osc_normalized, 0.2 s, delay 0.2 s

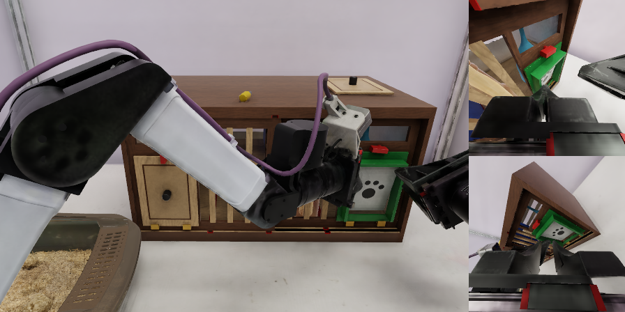R 324 -271 183, 100 1 -2, -1 -56 -83, 26. L 374 -204 148, 64 -77 -9, -77 -64 0, 0. Camera -145 6 425, 92 2 -40, 2 -100 0

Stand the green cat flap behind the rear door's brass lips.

[-0.011, 0.018, 0.043, 0.214, -0.015, -0.009, 0.41, 0.000, 0.000, 0.000, 0.000, 0.000, 0.000, 1.00]
